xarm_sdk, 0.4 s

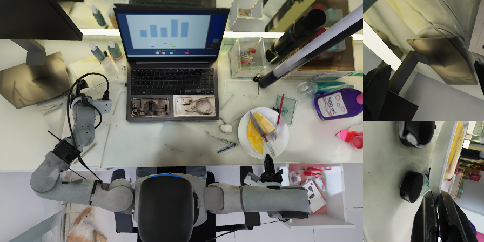R 101 -351 79, 91 -6 -41, 41 8 91, 2. L 327 305 118, 57 39 -72, -82 30 -49, 82. Camera 147 -5 863, 11 -5 -99, -1 -100 5
right.set_servo_cartesian([101.1, -350.6, 78.7, 114.1, 5.4, 88.5])
right.set_gripper_position(26)
left.set_servo_cartesian([326.6, 304.9, 118.1, -146.0, 29.6, -91.6])
left.set_gripper_position(844)

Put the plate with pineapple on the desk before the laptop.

right.set_servo_cartesian([115.8, -287.1, 77.0, 113.5, 4.0, 116.6])
right.set_gripper_position(0)
left.set_servo_cartesian([326.6, 304.9, 118.1, -145.9, 29.6, -91.5])
left.set_gripper_position(850)
